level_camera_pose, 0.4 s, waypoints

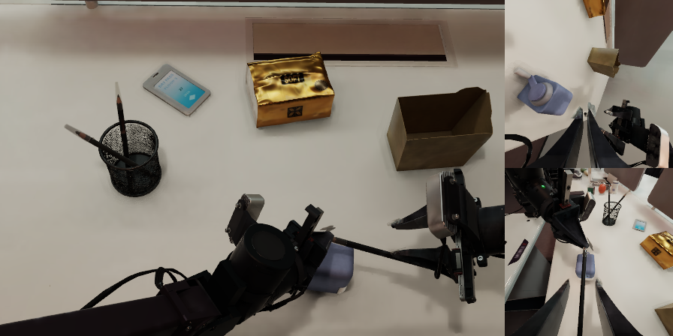R 219 706 302, -86 50 8, 10 1 99, 35. L 121 726 308, 65 47 59, 30 -88 37, 9. Camera 866, 3 87 50, 100 -3 0
R555677326414550508510501599035 L530682327565547559530412537009

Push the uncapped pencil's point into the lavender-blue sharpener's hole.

R555677326414550509511502599034 L533683326567545560523411540000
